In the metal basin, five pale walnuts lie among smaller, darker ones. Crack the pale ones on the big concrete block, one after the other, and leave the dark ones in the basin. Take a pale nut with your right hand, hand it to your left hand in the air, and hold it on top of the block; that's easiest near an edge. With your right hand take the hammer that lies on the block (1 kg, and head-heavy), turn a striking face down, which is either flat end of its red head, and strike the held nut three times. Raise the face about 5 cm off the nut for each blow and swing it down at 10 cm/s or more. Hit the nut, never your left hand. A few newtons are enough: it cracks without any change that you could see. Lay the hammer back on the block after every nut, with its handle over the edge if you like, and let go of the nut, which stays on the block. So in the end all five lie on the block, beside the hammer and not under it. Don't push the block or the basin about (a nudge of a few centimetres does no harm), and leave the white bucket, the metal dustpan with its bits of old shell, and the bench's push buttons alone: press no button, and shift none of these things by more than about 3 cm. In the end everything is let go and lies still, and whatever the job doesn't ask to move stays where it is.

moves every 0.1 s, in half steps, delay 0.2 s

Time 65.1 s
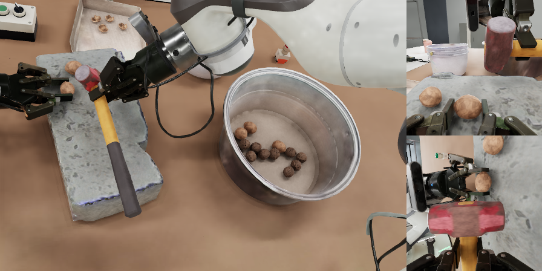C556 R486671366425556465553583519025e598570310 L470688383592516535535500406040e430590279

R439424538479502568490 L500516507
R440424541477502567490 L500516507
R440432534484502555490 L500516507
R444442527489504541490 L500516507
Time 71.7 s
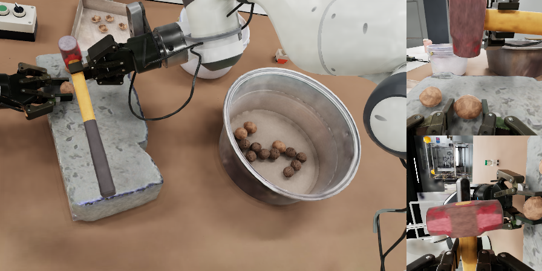C556 R474662372412525461523597510025e598580322 L470688383592516535535500406040e430590279

R559524478522502440490 L500516507
R560520484522504440490 L500516507
R560518488523504443490 L500516507
R560516491525506444490 L500516507
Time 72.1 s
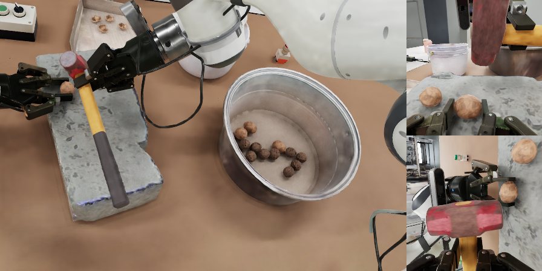C556 R479666368423552463548586519025e597573314 L470688383592516535535500406040e430590279

R561514494526506445490 L500516507
R560512498527506443490 L500516507
R559510500528506446490 L500516507
R557506503529506447490 L500516507
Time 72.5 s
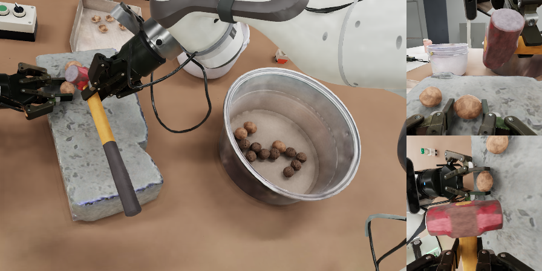C556 R484671365440573468569568526025e596569307 L470688383592516535535500406040e430590279

R554504506531506449490 L500516507
R553502508531504449490 L500516507
R550500508533504450490 L500516507
R548500512530502450490 L500516507
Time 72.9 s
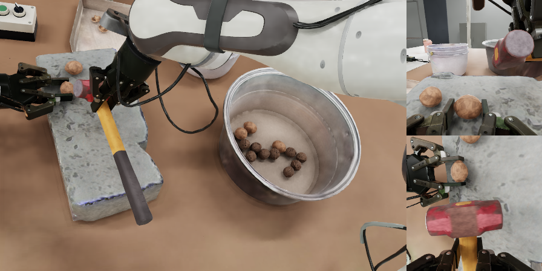C556 R490675362462589475584544531025e594568302 L470688383592516535535500406040e430590279

R543498515530502450490 L500516507
R538500519532500451490 L500516507
R530514526528500463490 L500516507
R521528529523500474490 L500516507
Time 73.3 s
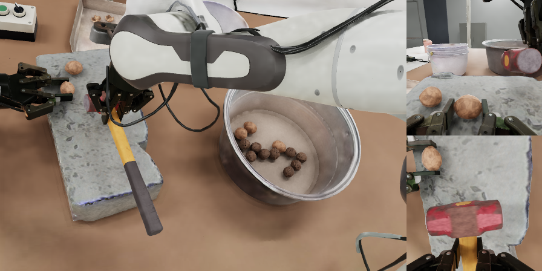C556 R496678359487598485593518533025e591568298 L470688383592516535535500406040e430590279

R518534534519500484490 L500516507
R516532540518500488490 L500516507
R510524541517498493490 L500516507
R503514541518498495490 L500516507
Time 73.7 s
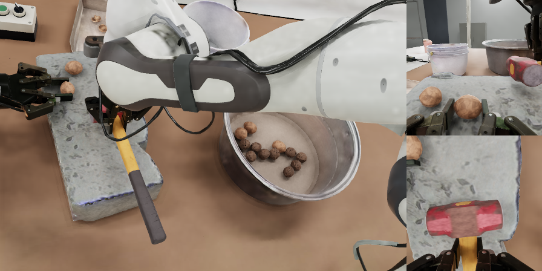C556 R499683357499599488594505533025e588570297 L470688383592516535535500406040e430590279

R499508540518498498490 L500516507
R498504538518498498490 L500516507
R498504538517498500490 L500516507
R499504536517498500490 L500516507
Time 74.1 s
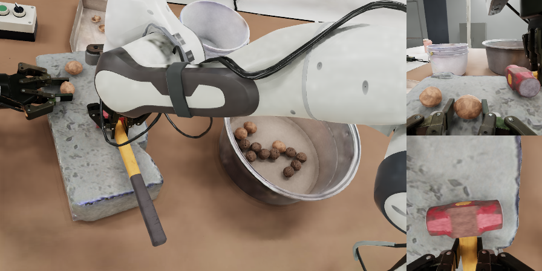C556 R501688357501599489594503533025e586571298 L470688383592516535535500406040e430590279

R499508536517496500490 L500516507
R499508536517496500490 L500516507
R499508536517496500490 L500516507
R499508536517496500490 L500516507
R499508536517496500490 L500516507
R502506536516498499490 L500516507
R505502528511498498490 L500516507
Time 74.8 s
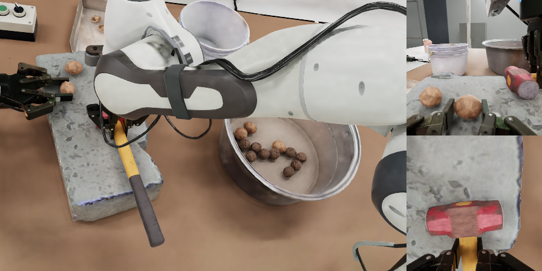C556 R500689358501599490594503533025e586572298 L470688383592516535535500406040e430590279

R508500523508500499490 L500516507
R508500523508500499490 L500516507
R507500517 L500516507
R506498512 L500516507
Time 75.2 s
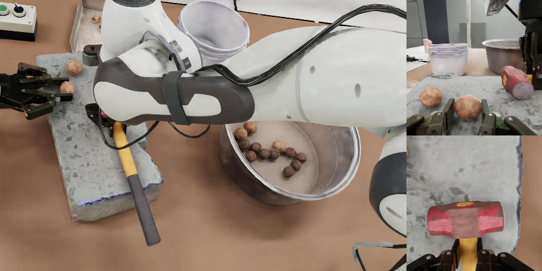C556 R500690360501600494594501535025e585572298 L470688383592516535535500406040e430590279

R508498510 L500516507
R508498510 L500516507
R508498510 L500516507
R508498510 L500516507
R508498510 L500516507
R508498510 L500516507
R508498510 L500516507
R508498510 L500516507
R508498510 L500516507
R508498510501500498530 L499508504499498504514
R506498509501500498530 L500500500499498504512
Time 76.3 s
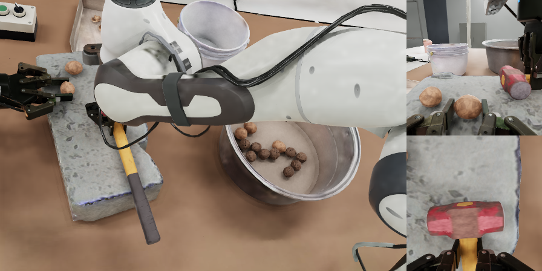C556 R500690361501600495594500535025e585572298 L470688383592516535535500406040e430590279

R508500510501500498530 L500500500499498504512
R507502497498500499520 L500500500498498503510
R501480484496500499508
R500454483 L501496498
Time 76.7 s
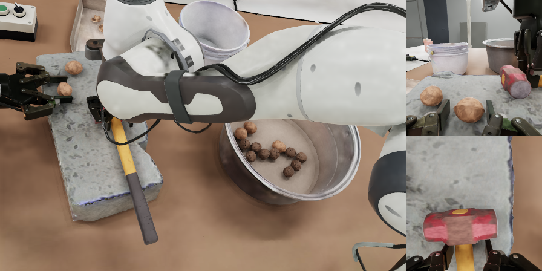C556 R500689364501600498594499534051e585572298 L470688383592516535535500406053e430590279

R513422485496498499500 L489474492
R526398487496496499500 L473454486
R554408489496482499500 L460432474500500500500
R577430491494468498500 L449416457
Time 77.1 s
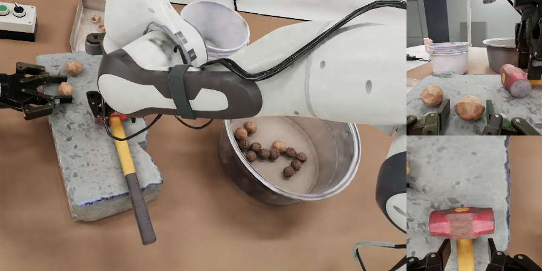C556 R500683364501600498594500534055e587570297 L470688384592517535536500407052e430590278

R597464487494456498500 L454414426499502492513
R608490485492450497500 L461418402500502486513
R611500480492448497500 L473430386501502481513
R608502478494446498500 L480442379504502483500e444414454
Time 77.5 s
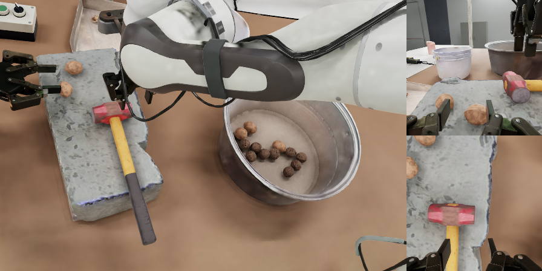C556 R509671368500600500589500547055e595564295 L464680383592516536536502407058e429585276

R605500478496446499500 L483450385505502486500
R601498478496446502500 L486452395505502486500
R601496478496446502500 L488454409506502487500
R600496479496446502500 L488456419505502489500
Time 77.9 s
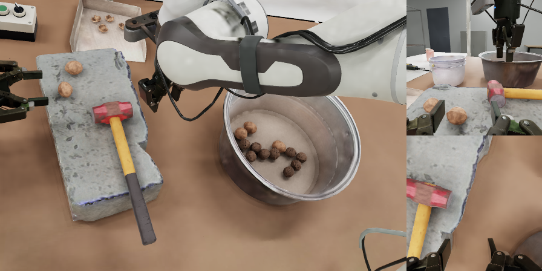C556 R524671370503600499574499567055e603560293 L461675372593510536536500407065e425578272

R601494481496446502500 L490460430504502491500e477462467
R600496482496446502500 L491462435506502492500e482468466
R599496484498446503500 L492468441505502493500
R599496484498446503500 L493472447505502493500
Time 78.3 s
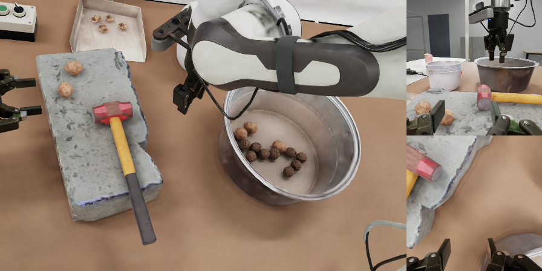C556 R538669372503600499555499584055e611556291 L460672364593506536536499407065e422574269

R599496484498446503500 L492472453505500493500
R599494484498448503500 L492470455506500492500e492480473
R596496484498448503500 L492468455506500492500e495480469
R596496484498448503500 L492468455506498492500
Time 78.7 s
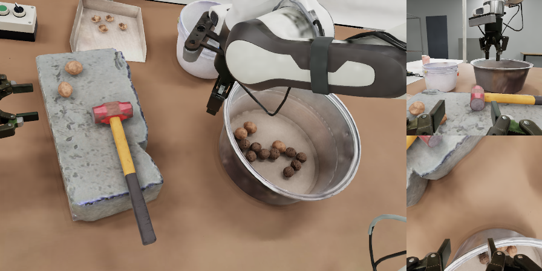C556 R552668374502600500532500595055e618553287 L459671360594504535535499406065e423573267

R596500484498446503500 L493476461505498496500
R595502486498446503500 L495480469505498496500
R594508485498446503500 L494480474505498496500e507494476
R592514487498446503500 L494480477503498495500e510498475
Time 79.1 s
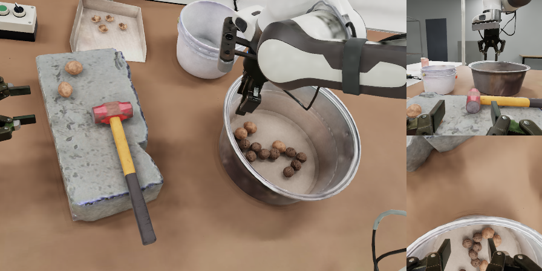C556 R567667376502600500507500600055e625552284 L459670357594503534534499406065e424573265

R590522487498446503500 L494484477
R588526486498448503500 L494490477
R584534485499452502500 L494494481
R581540486499456502500 L495496489e519512484
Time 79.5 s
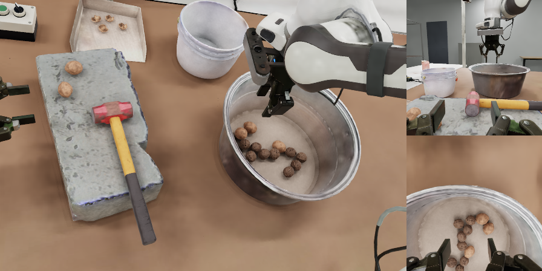C556 R581669378502600500482500598055e629551282 L459668356594501535535500406065e425573263

R576548485498468503500 L498498496e521514488
R572554484498480503500
R568562487498488503500 L502506501
R562570488498492503500 L500504503
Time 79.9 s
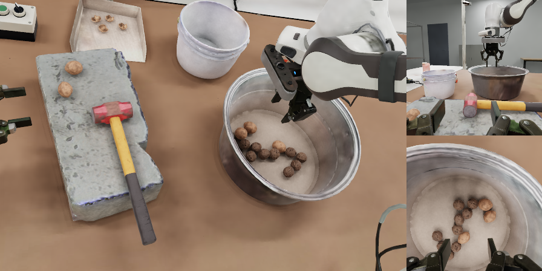C556 R594674380502600501464500593055e632551282 L458667354593500536536500407065e426573261

R551576489497494500500 L501500506
R540576491497494500500 L501498506
R530570492494496501500 L502496504e511508495
R516552491494496501500 L505498503e511508495
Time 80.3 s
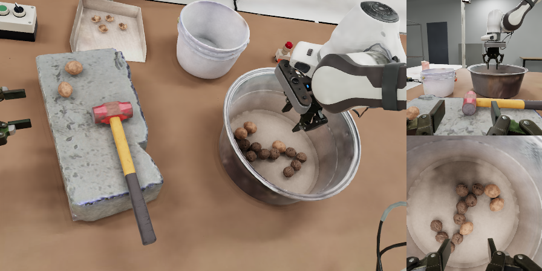C556 R604682380501600502462498592055e632551283 L458667354594500535535500406065e428575260

R510546492495496504500 L503500502
R506540492495498504500 L504502501
R505538489497498505500
R504536488495498507500
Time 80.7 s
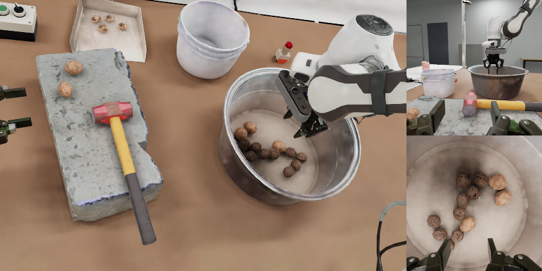C556 R608689381503600502461499592055e630552287 L458667354594500535535499406065e428575260

R502536487495498507500
R502534487494498505500
R502534487494500505500
R502534487495500507500
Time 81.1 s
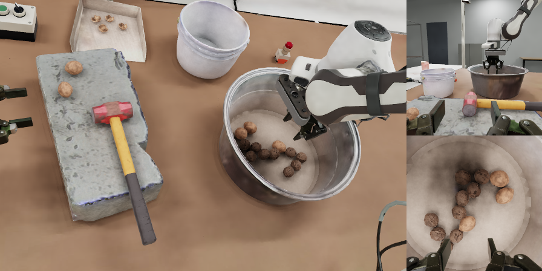C556 R609692381503600502460499592055e628552290 L458667354594500535535500406065e429576260

R499528487495498507500
R499522487497498505500
R498518486497498505500
R495516487497500505500
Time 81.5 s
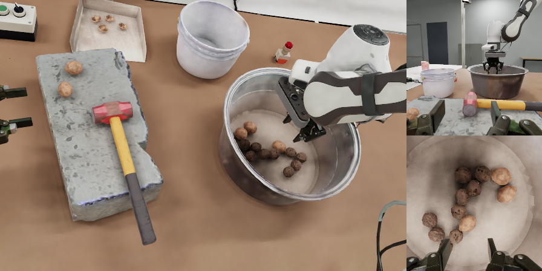C556 R610695381503600502460499592055e627553291 L458667355594500535535500406065e429576260

R496514485494500505500
R494514484494500505500
R495514487495498504500
R497510490
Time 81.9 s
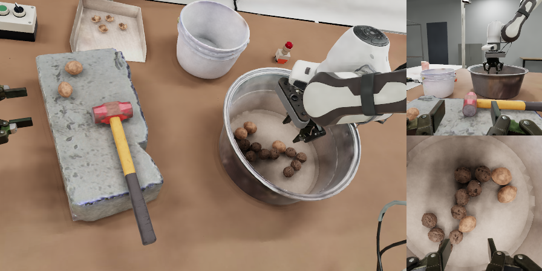C556 R610695381502600502460499592055e627553292 L458667355594500535535500406065e429576260

R496506495
R497500498
hold
hold
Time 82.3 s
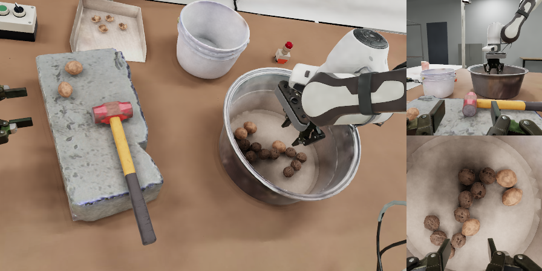C556 R610697379501600500460501592055e626553292 L458667355594500535535500406065e429576260

hold
hold
hold
R498516499
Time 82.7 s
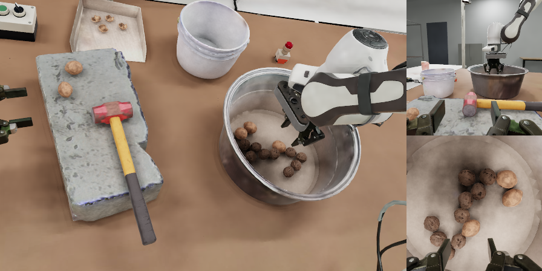C556 R610697379501600500460501591055e626553292 L458667355594500535535500406065e429576260

R497536498
R498556499
R501566498
R504566501
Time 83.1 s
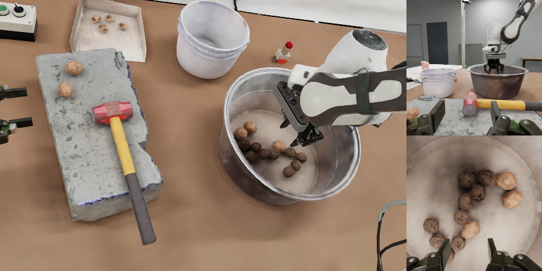C556 R609698379500600500460500592055e626554293 L458667355594500535535500406065e429576260

R503548502
R504538505
R501530506
R500526507
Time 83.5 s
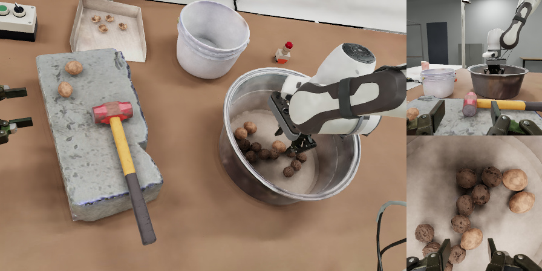C556 R609707378500600499460501592055e621556299 L458667355594500535535500406065e429576260

R501524508
R501524508
R501524508
R501526508
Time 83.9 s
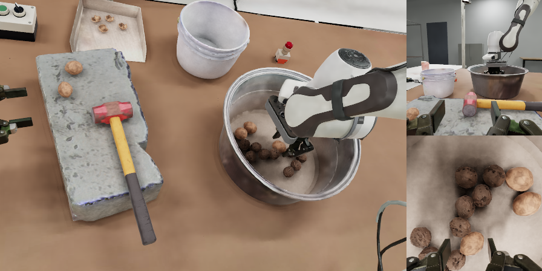C556 R609710378500600499460501592055e620557301 L458667355594500535535500406065e429576260

R500520510
R500516510
R500510510
R499506512
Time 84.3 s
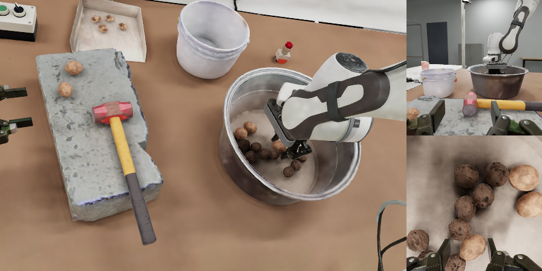C556 R610713378500600499460501592055e619559303 L458667355594500535535500406065e429576260

R499504512
R499504512
R500504510
R500504507
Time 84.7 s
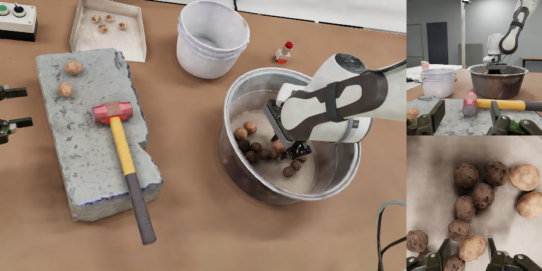C556 R610713378500600499460501592055e618559304 L458667355594500535535500406065e429576260

R499504504
hold
hold
hold
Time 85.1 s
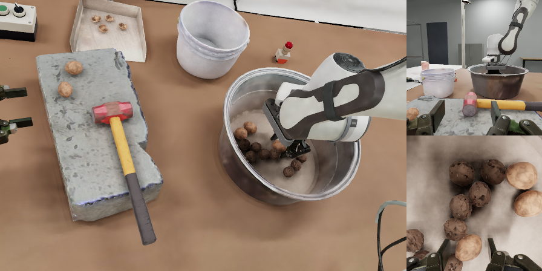C556 R610714379501600500460501592055e618559305 L458667355594500535535500406065e429576260

hold
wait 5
R500498497502502501460
R500498497502502501460
R500498497500500500460
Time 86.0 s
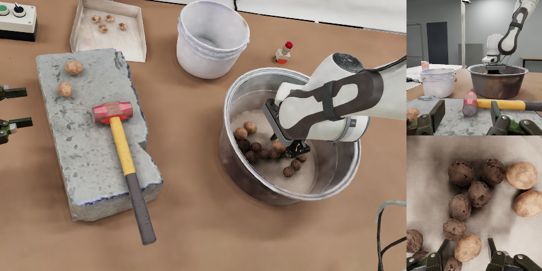C556 R610714379501600500460501592054e618560305 L458667354594500535535500406065e429576260

R501498496500500500464
R501498496500500500467
R501498496500500500467
R499472494500500500467
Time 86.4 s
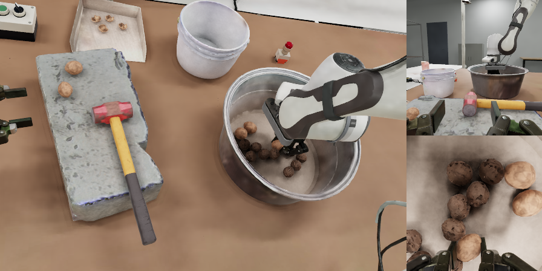C556 R609714380500600500460500592034e618559305 L458667354594500535535500406065e429576260

R499446494
R493418493493504503490
R486396488488508504490
R488402489488510504490
R480400491482516505490
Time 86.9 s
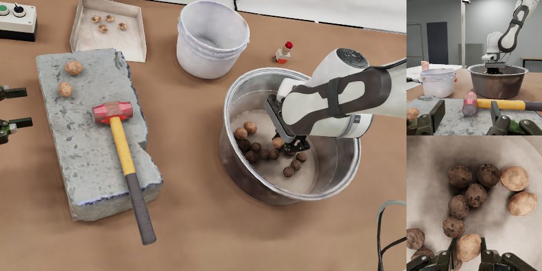C556 R608709379499600499460501592034e620558302 L458667354594500535535500406065e429576260

R474406489474522506490
R479426492475520504490
R474426499472524505490 L517494507
R468424497470528508490 L537486514
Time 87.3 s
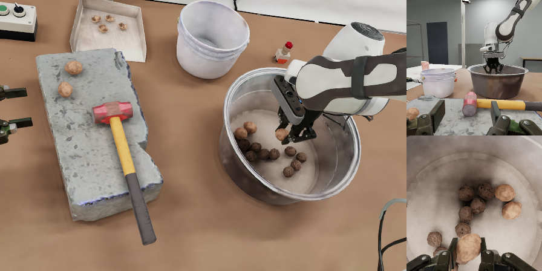C556 R604696377494599490466508594034e625554294 L458667354594500535535500406065e429576259

R474434499473526508490 L540486516
R467430501471526507490 L558480526
R461428500467530509490 L571476535
R450428499464532509490 L579472541
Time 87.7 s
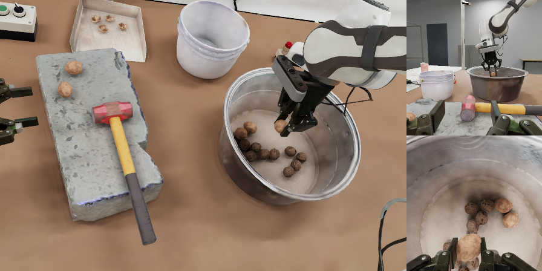C556 R598686376487596477474519595034e626554294 L462665355594499535535500406065e429575258

R442434503463532508490 L581472542e480480493
R435446506463532508490 L573476539e478480500
R428458508461530507490 L564478535
R425468509459530506490 L551482531
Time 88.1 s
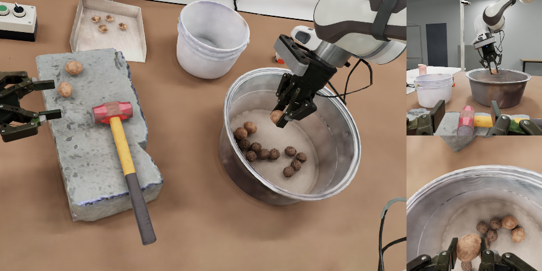C556 R589674373475590465485532593034e625554295 L472662358594500535535500406065e428573255

R421472508459530506490 L545486527
R420478510459530506490 L540492523e485490511
R418480509458530507490 L537496521e485492514
R418482509458530507490 L532496520
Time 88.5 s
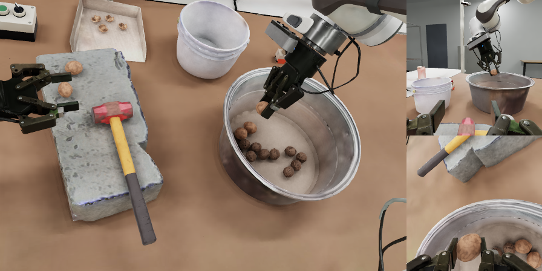C556 R576667372462580454494548588034e622556300 L479658361594499535535499406065e426571254

R419484507457528506490 L527494521
R418486506457528506490 L523496523
R415490506457528506490 L521496522
R415492506458528507490 L523498523e486494520
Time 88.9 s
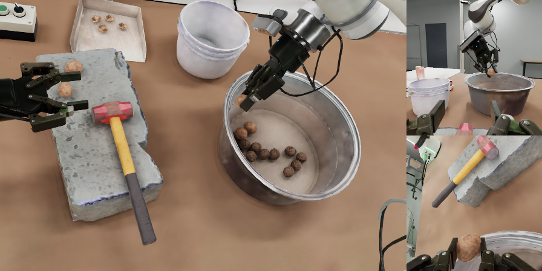C556 R562663372449568446502563578034e619560306 L483657362594500535535499406065e425570254

R415494506458528507490 L524498522e485494521
R416494505457526506490 L520498521
R414494504457526506490 L513498519
R414494504457526506490 L507500517
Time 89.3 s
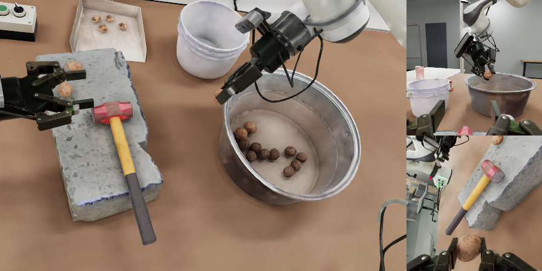C556 R548661371437553444506576565034e616563311 L485657363594500535535499406065e425570255

R414494504455526508490 L507502515
R414494504457524509490 L507504515
R416494502457524509490 L506502512
R417496500457524509490 L505502506e486494517
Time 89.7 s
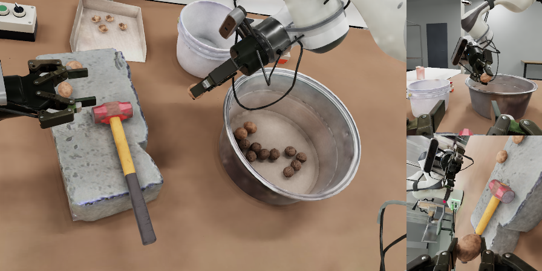C556 R533659371426538445508587549034e613566314 L486656364593500536536498407065e424569255

R415496499455524508490 Le486492512
R415498499455526508490 L501502496
R415502499457526509490 L499500494
R416504495457526509490 L499502494
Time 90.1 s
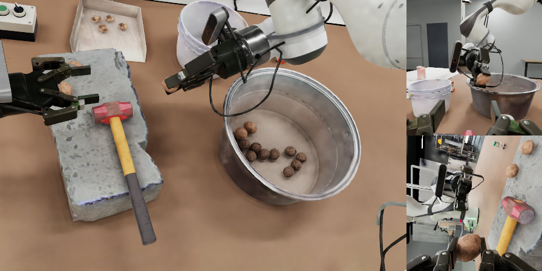C556 R519657370416521449506595531034e610569317 L487656366593500536536499407065e423569257

R415506492457526509490 L499504494
R414508486462522505490 L498506496
R415508482466518503490 L498506496
R441510486476510500490 L497504498
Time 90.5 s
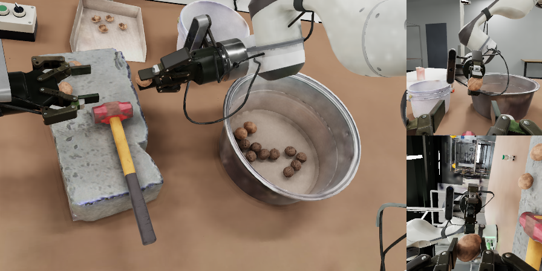C556 R505655370409505459500599513034e607572318 L487656366594500535535500406065e422568258

R445510484482504497490 L497504498
R449510486486502495490 L497504498
R448510488489502495490 L498502499
R459510493492500494490
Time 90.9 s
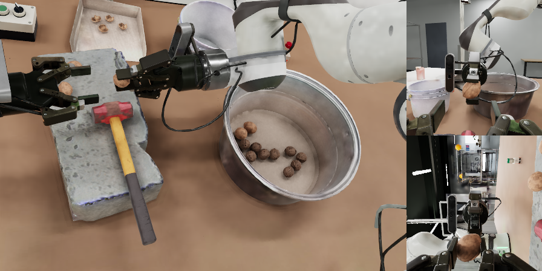C556 R495655367407499464498600504034e605573318 L487656365594500535535500406065e422568258

R460510494492498494490
R465510498492498494490
R464510499492500494490
R467512499493500495490
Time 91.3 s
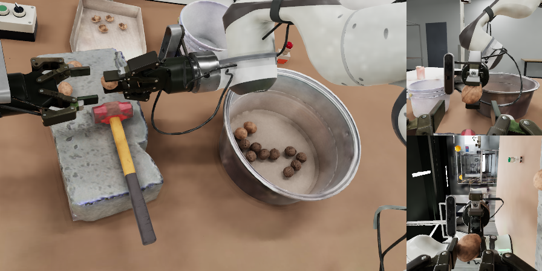C556 R489655365406499465498600503034e603573317 L487656365594500535535500406065e422568258

R467514499492498497490 Le494496505
R470514498492498497490 Le494496505
R468516500492498497490
R470516501493500495490
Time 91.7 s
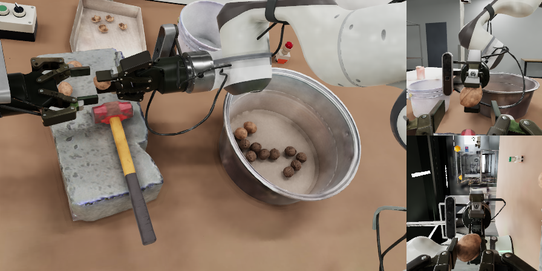C556 R486654364406499465498600503034e602573317 L487656365594500535535500406065e422568258

R474514502493500495490
R481512503493498495490
R485512504493498495490
R487512505493498495490
